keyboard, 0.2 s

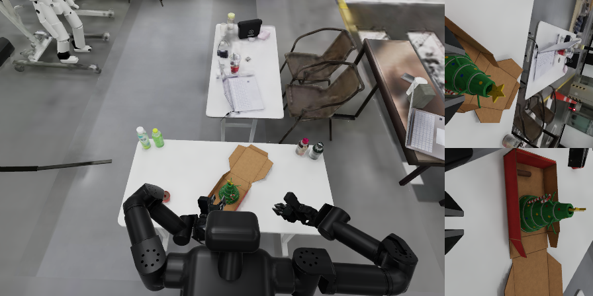R 288 1219 436, -56 71 43, 60 0 80, 15. L 0 1207 483, 33 38 86, 93 -29 -22, 46. Camera 1376, 1 84 55, 100 -1 0

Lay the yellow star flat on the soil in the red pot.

L> d5 r1 w8 i7 e5 j1 z4
